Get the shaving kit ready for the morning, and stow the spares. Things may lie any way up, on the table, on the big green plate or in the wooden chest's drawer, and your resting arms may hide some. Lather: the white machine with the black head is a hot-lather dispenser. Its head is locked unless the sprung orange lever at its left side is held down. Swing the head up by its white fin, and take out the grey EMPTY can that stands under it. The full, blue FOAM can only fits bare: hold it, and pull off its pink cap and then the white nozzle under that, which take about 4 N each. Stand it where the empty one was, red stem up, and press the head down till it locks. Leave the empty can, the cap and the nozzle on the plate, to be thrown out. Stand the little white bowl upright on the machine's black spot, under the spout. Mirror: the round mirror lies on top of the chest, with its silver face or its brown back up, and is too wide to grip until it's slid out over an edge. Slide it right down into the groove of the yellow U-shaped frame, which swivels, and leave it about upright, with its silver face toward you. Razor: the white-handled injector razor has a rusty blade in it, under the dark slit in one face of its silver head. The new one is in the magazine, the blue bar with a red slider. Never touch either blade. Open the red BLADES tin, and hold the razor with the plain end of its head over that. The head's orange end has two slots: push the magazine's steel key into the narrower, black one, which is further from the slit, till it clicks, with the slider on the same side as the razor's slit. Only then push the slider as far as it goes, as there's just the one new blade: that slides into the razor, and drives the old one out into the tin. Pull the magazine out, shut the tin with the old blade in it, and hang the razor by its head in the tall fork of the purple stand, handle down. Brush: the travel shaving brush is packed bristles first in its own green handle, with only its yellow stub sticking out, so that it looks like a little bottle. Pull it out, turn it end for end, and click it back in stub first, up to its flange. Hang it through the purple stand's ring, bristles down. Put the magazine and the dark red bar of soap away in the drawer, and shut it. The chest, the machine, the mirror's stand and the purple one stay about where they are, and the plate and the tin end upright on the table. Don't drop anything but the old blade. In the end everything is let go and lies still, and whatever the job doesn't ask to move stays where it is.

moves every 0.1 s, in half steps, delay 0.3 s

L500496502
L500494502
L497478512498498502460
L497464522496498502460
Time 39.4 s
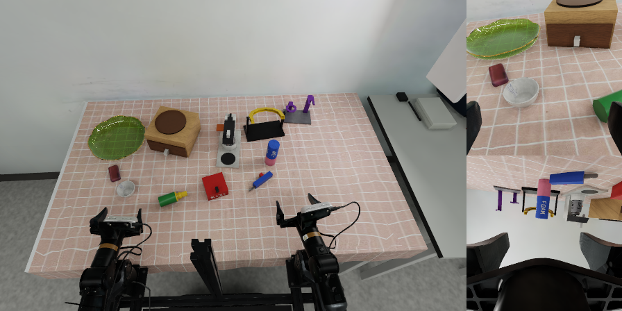C557 R549701337484527595403512480102 L412706327495534594599510501102

L498442542496498502460
L499428558496500502472
L504430580494502502485
L507436594494502502495
L515452611494504500500
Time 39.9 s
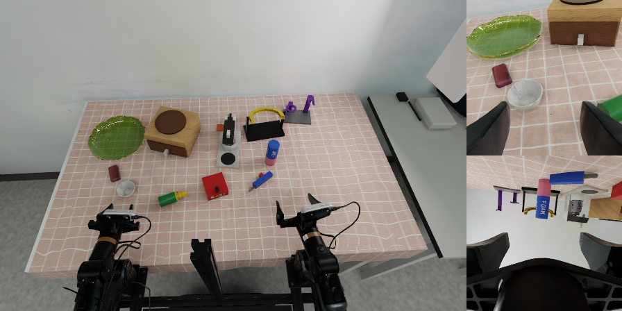C557 R549701337484527595403512480102 L411702331493539592599512502050

L520464619494506500500
L528486627492508500500
L532500634492510500500
L537524638492512496500
L541540638490514494500
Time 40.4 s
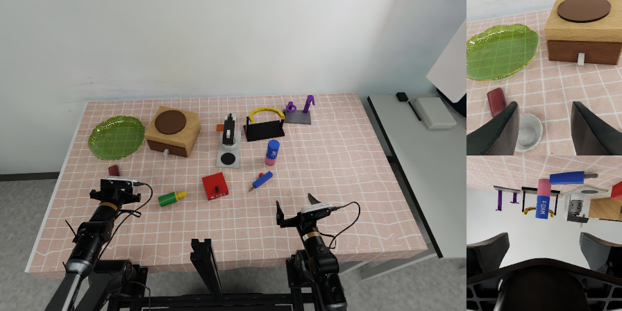C557 R549701337484527595403512480102 L412693350495547588599513498040

L548564634490516492500
L552582629488518489500
L555596615489520487500
L553604601487518487500
L546592576489514487500
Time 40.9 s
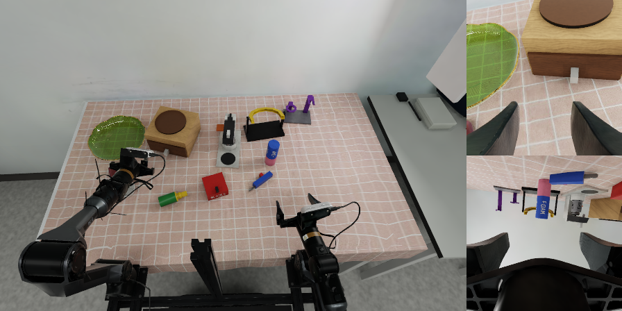C557 R549701337484527595403512480102 L419704377503557582599511489040

L539578558493512488500
L530550538496508490500
L523528527500506494500
L515508517
L513498513
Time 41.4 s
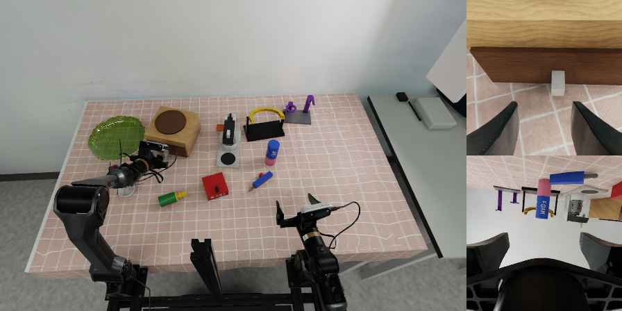C557 R549701337484527595403512480102 L426725393514565574598502479040

L512494509
L512492509
L510494506
L510494506
L510494506
L510494506
L510494506
L508494506
L504496504
L502498504
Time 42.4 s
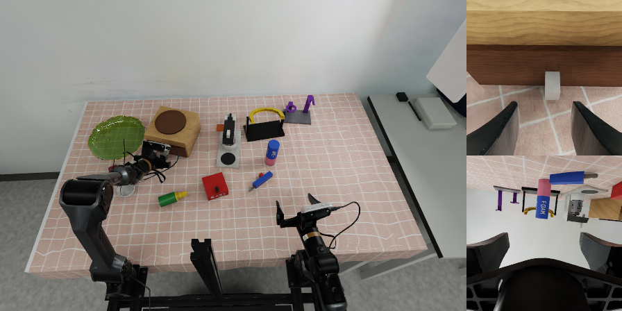C557 R549701337484527595403512480102 L428728395517565574597501478040

L502500504
L502498504
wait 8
R498500500498498502500 L502502502
R496500500494498502500 L502504504
R486500501482494507460 L504510510
R476498503470490509460 L505514516
R461496512457486510460 L507518524
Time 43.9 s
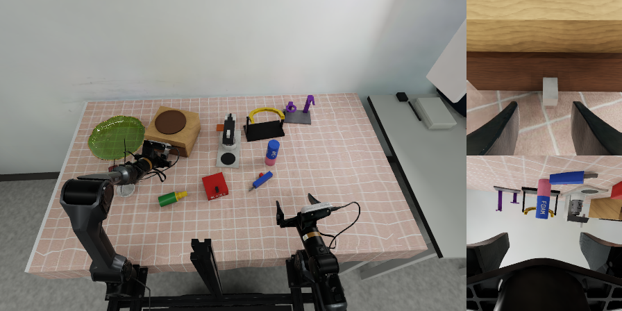C557 R549702337484527595403511480102 L428727396517564574597500477040

R455498518449486510466 L507520528
R445500529448490505479 L507522528
R438504535448492503492 L507522528
R430508541456496498500 L505516520
R450506532472500495500 L503508512
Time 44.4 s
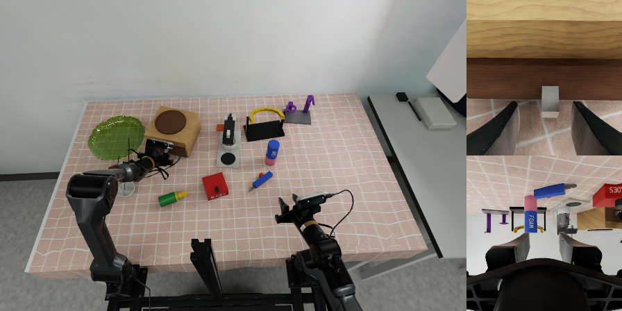C557 R542702338475550583404499472038 L429731400517565574597500477040

R446510537476502491500 L502504508502500498500
R424518544479502487500 L502502506
R395526551479502485500 L502500506
R374534548489502485500 L500498506
R362542543495500486500 L500496506
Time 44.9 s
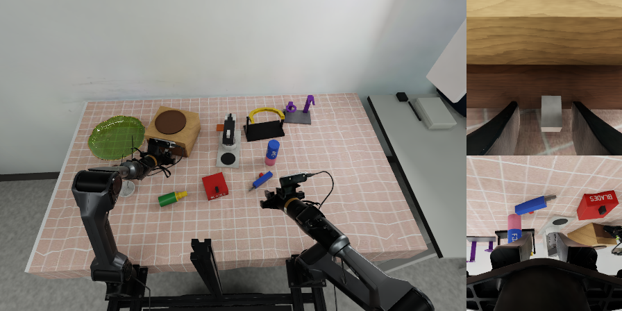C557 R530704345474571565405492471034 L430734403517565574597500477040

R362550529501500488500 L500496506502500500469
R363550517504498492500 L502496506502500498469
R386544506508496494500 L502496506502500498482
R406538501508496496500 L500494506504500498495
R438526501506498496500 L498494506
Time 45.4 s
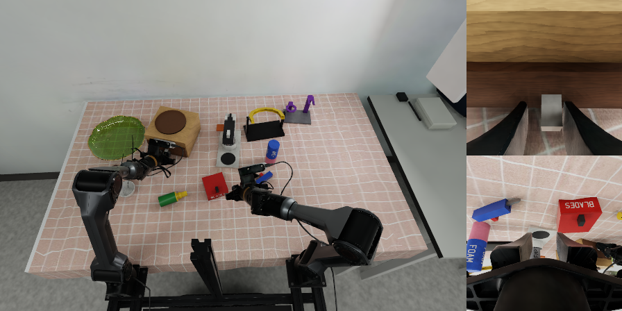C557 R503714352480579558405498470034 L430734403518565574597500476020

R462516502506500498500 L498494504
R484508503 L496494494502500498505
R494504506 L493494486
R498500506 L488496467
R500500506 L484496449
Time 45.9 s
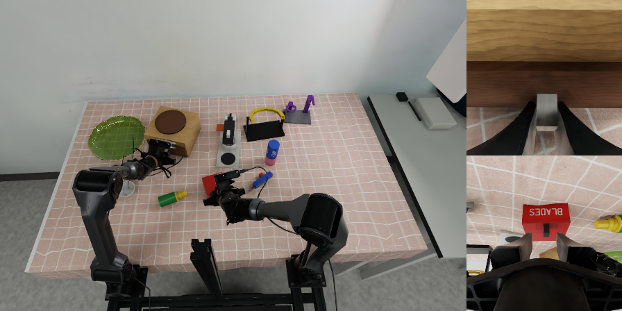C557 R486720352479578559405499467034 L431735403518565574597500476014

R500500506 L483496439
R500500504 L481498435
R500500504 L479498433
R500500506 L479496433
R500500506 L479496433
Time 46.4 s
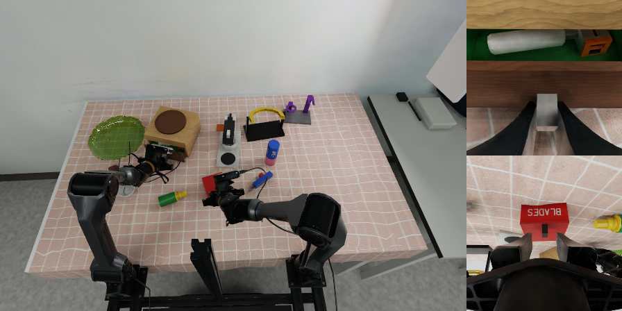C557 R486721352479577560405499468034 L429734395519565574597500476014

R500500506 L479496435
R500500504 L481496437
R500500504 L483496441
L486496453
L490496463
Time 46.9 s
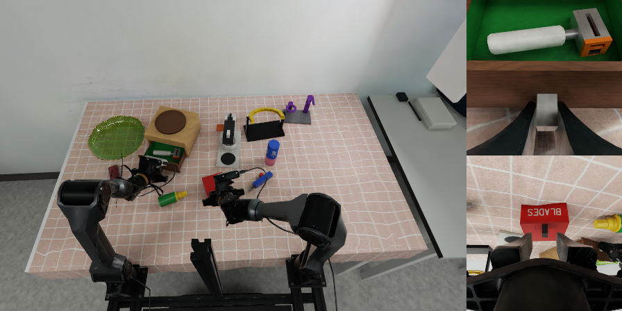C557 R486721352479577560405499468034 L425734382519565574597499476014

L493496478
L497496486
L498494492
L498494492
L498494492500498500526
